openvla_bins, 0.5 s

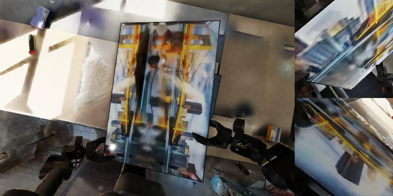R 255 153 659, -70 -21 68, 66 -55 50, 95. L -195 304 749, 96 2 29, 21 67 -71, 94. Camera 785, 3 -1 -100

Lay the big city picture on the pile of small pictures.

128 126 123 130 129 128 208 128 126 125 131 129 128 206
